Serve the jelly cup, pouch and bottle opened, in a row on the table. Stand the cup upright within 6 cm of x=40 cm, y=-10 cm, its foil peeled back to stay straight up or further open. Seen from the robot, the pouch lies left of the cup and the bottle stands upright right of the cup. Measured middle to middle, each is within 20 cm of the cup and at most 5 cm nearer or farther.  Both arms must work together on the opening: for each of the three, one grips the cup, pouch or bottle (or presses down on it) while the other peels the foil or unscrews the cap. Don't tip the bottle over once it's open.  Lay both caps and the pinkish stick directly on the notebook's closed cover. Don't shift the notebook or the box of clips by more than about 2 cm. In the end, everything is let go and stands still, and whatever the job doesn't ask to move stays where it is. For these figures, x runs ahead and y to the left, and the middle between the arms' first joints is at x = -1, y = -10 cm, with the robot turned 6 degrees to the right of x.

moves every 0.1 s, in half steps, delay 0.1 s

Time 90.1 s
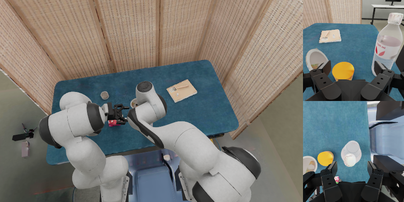C560 R492745361501600500508500400060e554645265 L462773382590537522523499403085e429647311

R498498498
hold
hold
hold
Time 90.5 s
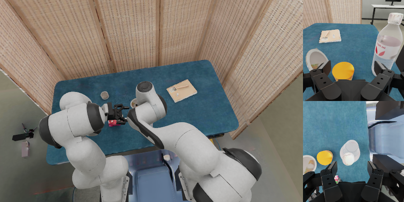C560 R491744360500600500508500400060e554645264 L462773382590537522523500403085e429647311

R499508506
R498512512
R499526516
R498538520
R498540522
R496542522
R496538520
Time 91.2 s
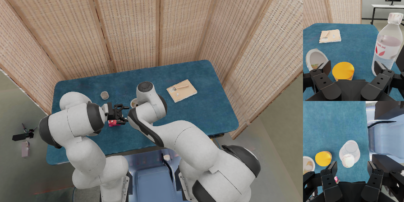C560 R492747360500600498507498400060e554645266 L462773382590537522523500403085e429647311

R495536517
R495534517
R495530517506498499500
R497530516506498499500
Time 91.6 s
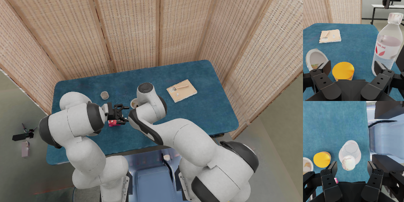C560 R491751361500600497507497400060e553644269 L462773382590537522523500403085e429647311

R497530516
R497524516
R497520516
R497516516
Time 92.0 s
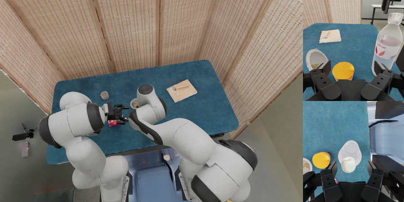C560 R491753361500600497508498400060e553644270 L462773382590537522523500403085e429647311

R497512518
R497512516
R497512516
R499512514
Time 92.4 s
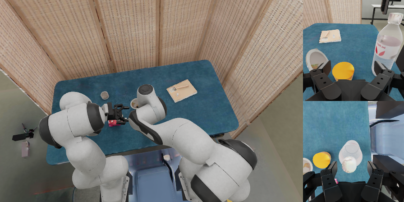C560 R491753361499600498508498400060e553644270 L462773382590537522523500403085e429647311

R500508510
R501504506
hold
hold
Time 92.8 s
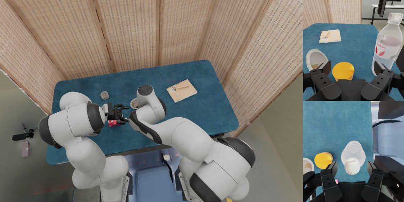C560 R491755363500600500509500400060e552644272 L462773382590537522523500403085e429647311

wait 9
R498486498
R500474498
R501452494
R505434487
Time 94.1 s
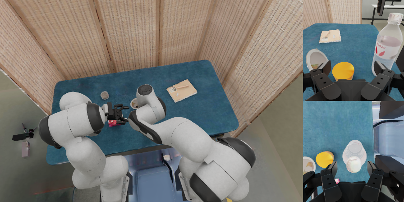C560 R490753363500600501509501400060e552644271 L462772382590537522524500403085e429646311

R508438479
R507448471
R507468473
R507484475
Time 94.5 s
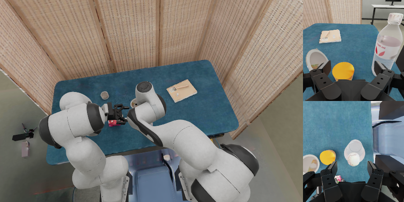C560 R491746363500600502509502400060e553645266 L462772382590537522524500403085e429646311

R506494481494502501500
R505498483494502501500
R505500483492502500500
R505500483492502500500
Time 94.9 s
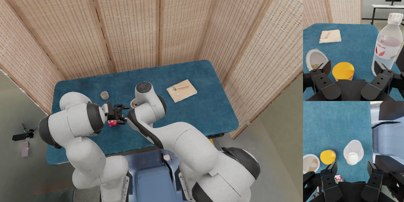C560 R491744362501600503509503400060e554645264 L462772382590537522524500403085e429646311

R503498486494502501500
R500498492
R497498493
R496498497
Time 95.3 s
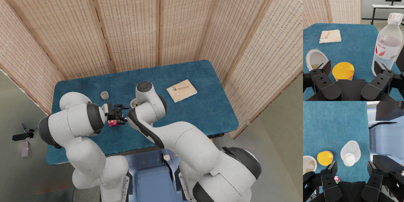C560 R492744360501600500508500400060e554645265 L462772382590537522524500403085e429646311

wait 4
R499506506
R498510512
R499524516
R498536520
R498540522
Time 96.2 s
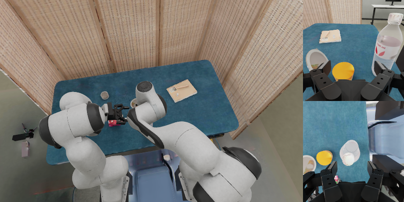C560 R491745360500600499508499400060e554645265 L462772382590537522524500403085e429646311

R498544522
R498544520
R499540518
R499538516
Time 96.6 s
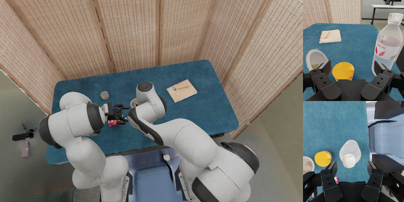C560 R491748361500600497507497400060e554644268 L462772382590537522524500403085e429646311

R499534514506498499500
R501534514506498499500
R501534514506500499500
R501530514
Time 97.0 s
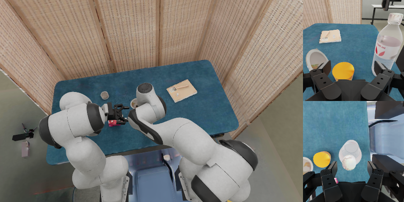C560 R491751361500600497507497400060e553644270 L462772382590537522524500403085e429646311

R501524514
R499520514
R499516516
R499516516506498499500
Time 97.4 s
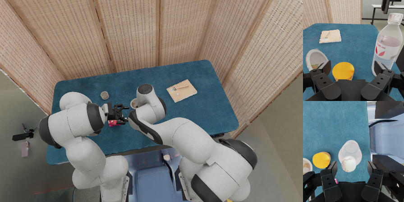C560 R491753361500600497507497400060e553644271 L462772382590537522524500403085e429646311

R501516516
R502514513
R502510509
R503506505
